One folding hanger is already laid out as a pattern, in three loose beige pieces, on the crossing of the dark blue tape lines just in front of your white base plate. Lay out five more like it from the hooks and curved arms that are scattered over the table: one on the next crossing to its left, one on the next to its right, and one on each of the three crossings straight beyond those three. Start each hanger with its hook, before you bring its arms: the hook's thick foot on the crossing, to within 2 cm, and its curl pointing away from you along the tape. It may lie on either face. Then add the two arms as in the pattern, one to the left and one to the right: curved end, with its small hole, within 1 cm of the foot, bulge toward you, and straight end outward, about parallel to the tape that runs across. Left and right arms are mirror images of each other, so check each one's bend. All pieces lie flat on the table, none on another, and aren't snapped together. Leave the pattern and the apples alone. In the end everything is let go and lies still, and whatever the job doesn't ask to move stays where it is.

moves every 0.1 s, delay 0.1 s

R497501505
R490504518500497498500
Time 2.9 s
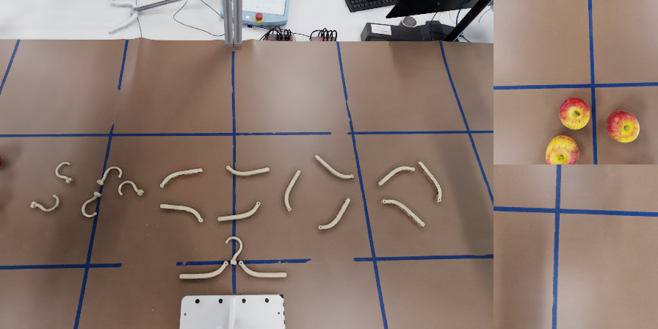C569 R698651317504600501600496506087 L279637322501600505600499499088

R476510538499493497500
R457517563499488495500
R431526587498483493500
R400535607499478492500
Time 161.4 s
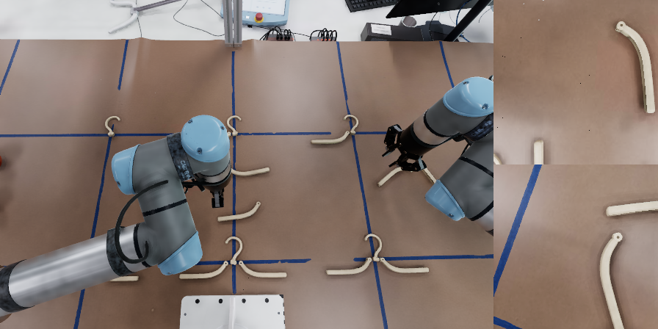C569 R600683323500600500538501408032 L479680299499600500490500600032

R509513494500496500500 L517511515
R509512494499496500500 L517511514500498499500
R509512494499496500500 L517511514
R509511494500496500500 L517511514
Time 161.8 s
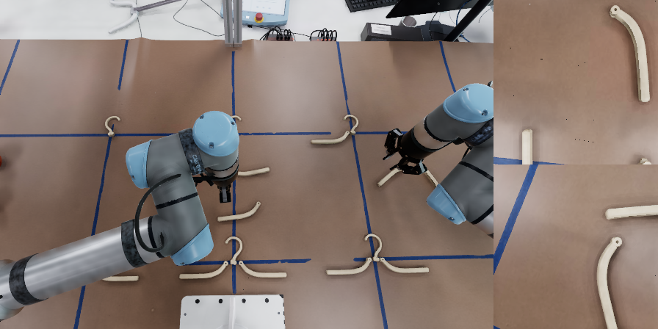C569 R602685322500600501541501409032 L482683302499600500489500599032

R508511495500496500500 L517511515500498500500
R508510495500496500500 L517511515
R507509496500496500500 L517511515
R507509496500496500500 L517510515500498500500
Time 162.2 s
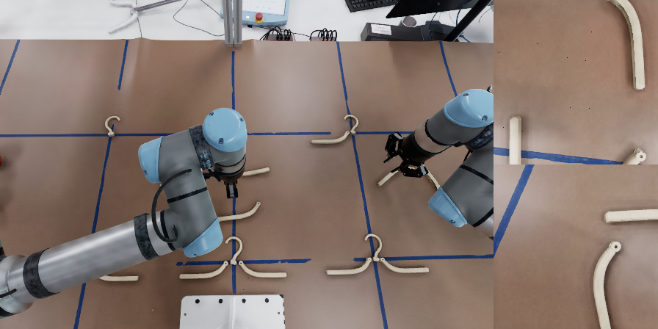C569 R604688320500600500544500410032 L486686305500600500488500599032

R506508496500496500500 L517510514
R506507496500495499500 L517510514
R506507496500496499500 L516510514500498500500
R505506497500496499500 L515510513
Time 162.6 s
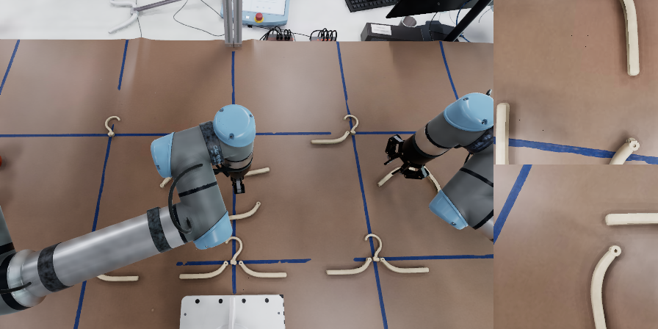C569 R605690320500600500547500412032 L491689309500600500487500599032

R504505497500497500500 L512508510
R504504498500497500500 L511507510
R504504498500497500500 L510506509500498500500
R503503498 L508505507
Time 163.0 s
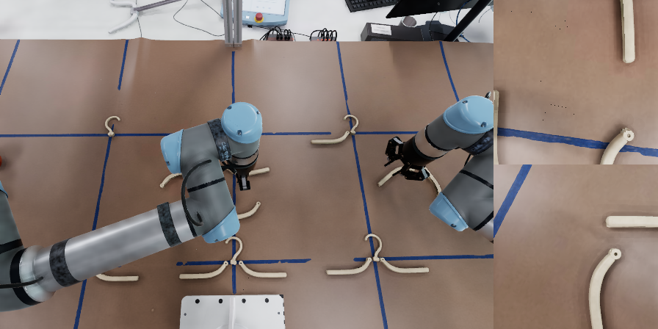C569 R606691319500600500550500413032 L494691312500600499486500599032

R503503498500497500500 L508504507
R503503498500497500500 L508504507
R503503498 L506503506
R503503498500497500500 L506504506
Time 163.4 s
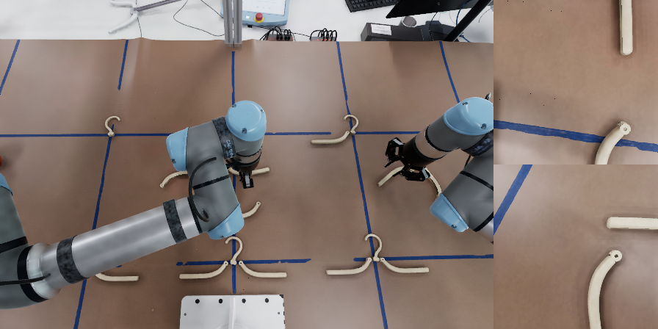C569 R606692319500600501552501415032 L496692313500600499485501599032

R503503498499497500500 L506504505500499500500
R503502498 L505503504
R503502498499497500500 L505503504
R503502498500497500500 L504503504500498500500
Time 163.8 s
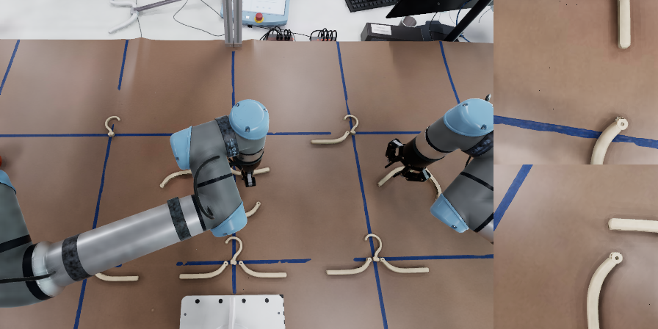C569 R607693318500600500554500416032 L497693315499600499484501599032

R503502499 L503502504
R503502499500497500500 L503502504
R503502499500497500500 L504502504
R502502499 L503502503
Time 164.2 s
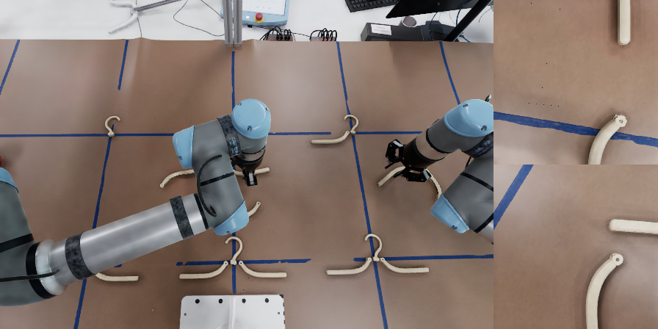C569 R607693318500600500556500417032 L498694315499600499483501599032

R502502498500497500500 L503502502
R503503498 L503502502501499499500
R503503498 L502501502
R503503498 L502501502
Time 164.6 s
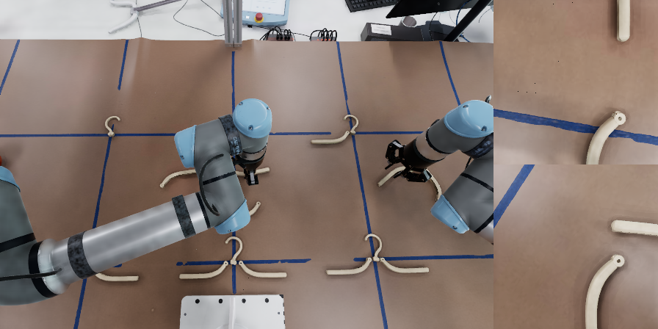C569 R608694318500600500558500418032 L498694316500600499482500598032

R503502498500499499500 L502501502
R503502498 L502502501
R503502499 L502502501
R502502499 L503502502
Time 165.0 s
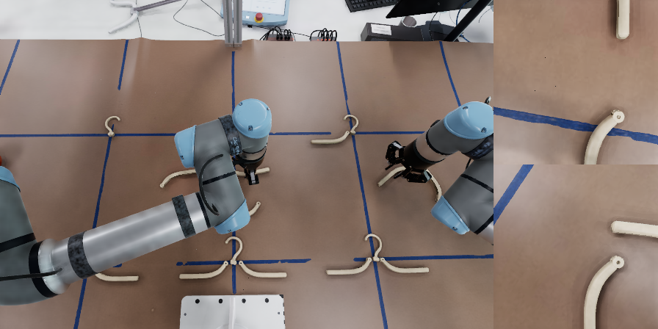C569 R608694318500600500558500419032 L499695317500600500482500598032

R502502499 L503502502
R502502498 L503502502
R502502498 L503502502
R502502498 L503502502
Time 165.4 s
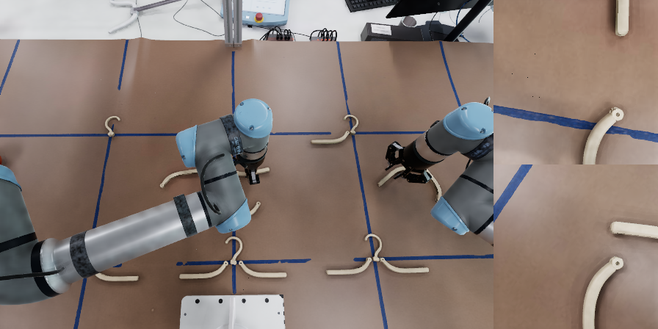C569 R608695318500600500559500419032 L499695317500600500482500598032

R503502498 L503502502
R503502499 L503502502
R502501499 L502501501
R502501499
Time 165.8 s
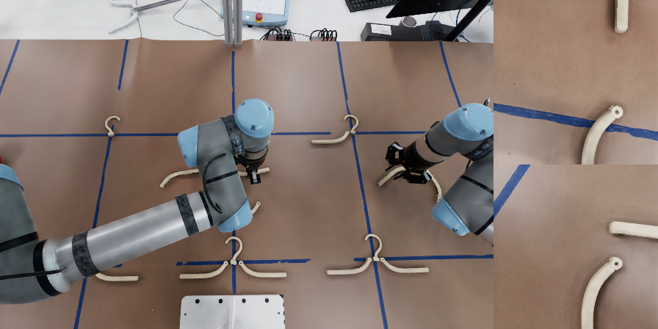C569 R609695317500600500559500419032 L500696317500600500482500598032

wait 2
R503501501 L504501501
R504503502 L507501501
R504505503 L507505501500501500500
R503507503 L506508500
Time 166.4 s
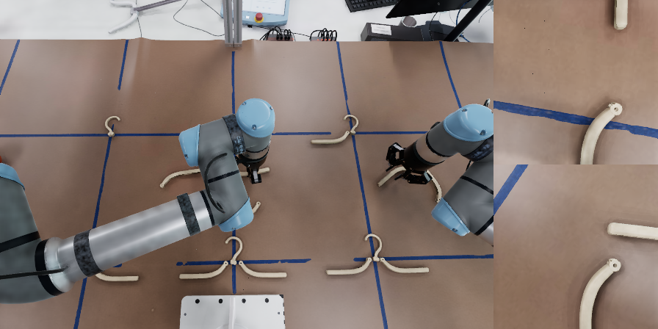C569 R609696317500600500559500419032 L501696318500600500482500598032

R501509503 L504510499
R500510502 L503512498
R499508501 L502510498
R499506501 L501507498
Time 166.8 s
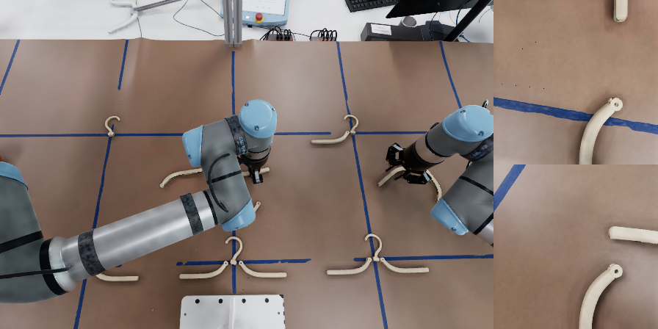C569 R610698318500600500559500419032 L502698318500600500482500598032

R499503501500500501468 L501505498499501500468
R499502501500500501468 L500504498499500500468
R499501500500500501468 L500503498500500500468
L500502498
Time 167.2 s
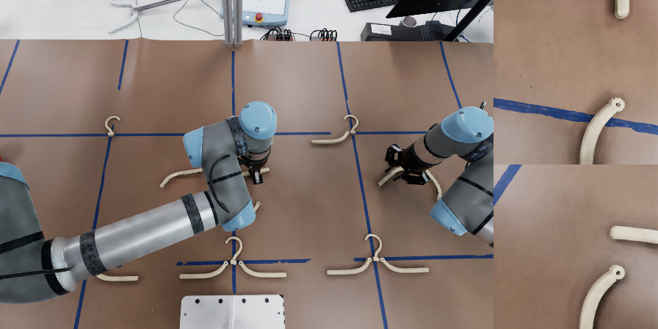C569 R610699318500600500559500419025 L502699318500600500483500598028

R499485500500500500482 L500486499500500500477
R499470500500500500489 L500471498500500500489
R499457508500497500489 L480459504500501501489
R499450515500493500489 L458452511500501501489
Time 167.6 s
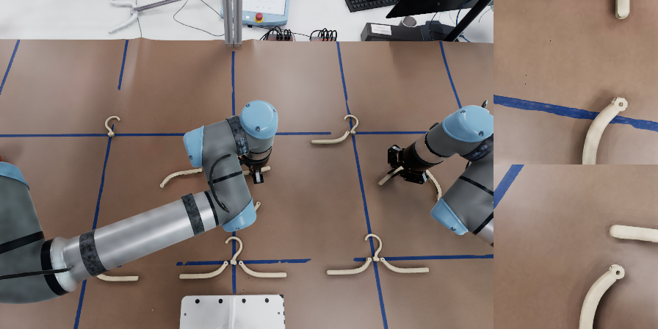C569 R610697318500600500559500419011 L503697318500600500483500598011

R498447522500487500490 L437449518
R498446526500482500490 L425448521
R498458521500485500490 L438460516
R498458522500483500490 L435460517500501500490
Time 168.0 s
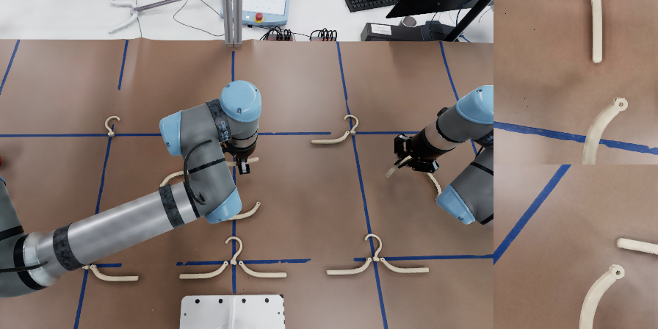C569 R609685322500600500565500424011 L491685321500600500483500599012

R497457523500481500490 L432459517
R497453526500479500490 L425455520500502500490
R497462521500483500490 L440464516
R497459522500482500490 L436462517
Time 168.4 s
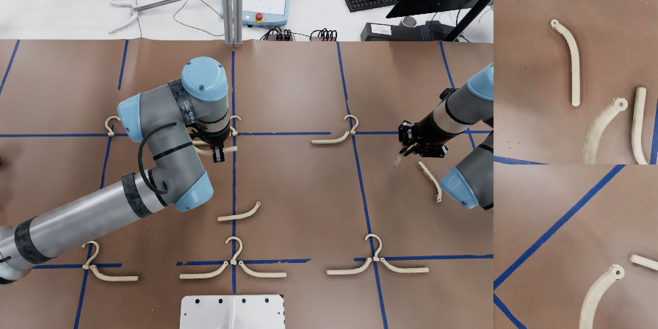C569 R609676327500600500575500433011 L477676325500600500484500599012

R498473517501482500490 L449475513
R499485514501482500490 L457486511499501500490
R499496511501482500490 L464497508
R499503509500482500490 L470504507499502500490
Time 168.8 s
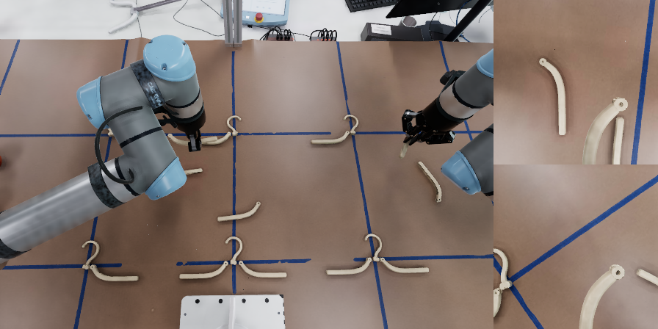C569 R608668332500600500584500446011 L464668328500600500485500599012

R500508508500482500490 L473508506
R500510508500482500490 L476509506
R500511508500482500490 L476510506500502500490
R499512507500482500490 L477511506
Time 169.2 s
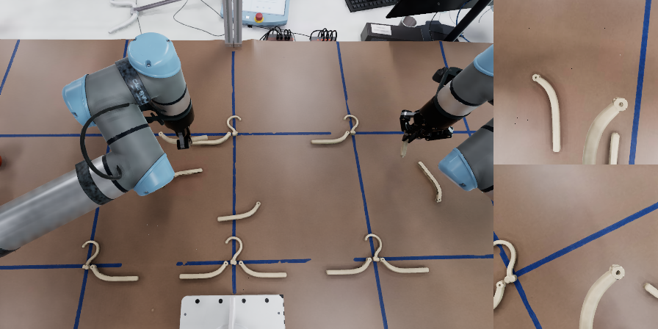C569 R608670334500600500592500460011 L456669330500600499487501599012

R499513507500482500490 L477511506
R499513507500482500490 L476512506500502500490
R499513507500482499490 L476512506
R499513507500482499490 L476512506
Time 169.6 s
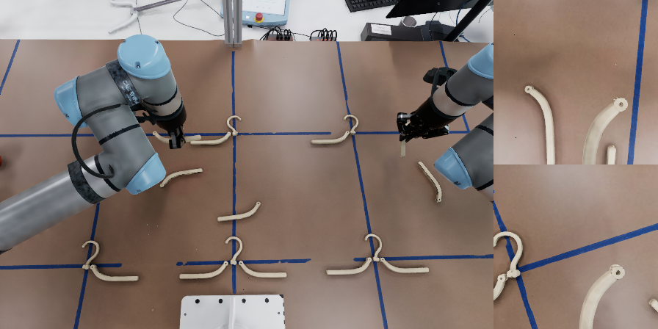C569 R608673336499600500597501474011 L451672332500600500488500599012

R499513507500482499490 L476512506500502500490
R499513507500482500490 L476512506
R499513507500482500490 L476512506
R499513506500483500490 L476512506500502500490
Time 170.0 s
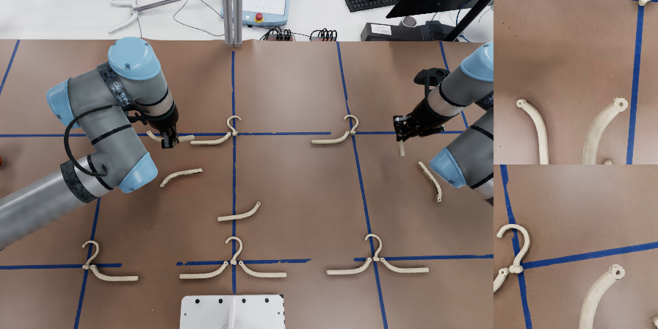C569 R608676337500600500599500489011 L446674333500600500489500599012

R499513506500483500490 L476512506
R499513506500483500490 L476512506
R499513507500482500490 L476512506500502501490
R499512507500482500490 L476512506
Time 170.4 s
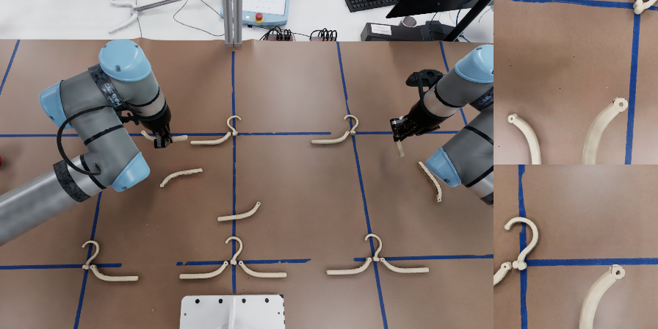C569 R607679339500600500600500503011 L441677334500600500491500600012

R499512507500480500490 L476512506
R499512507500478500490 L476512506500502500490
R499512506500477500490 L476512506
R499512506500476500490 L476512506
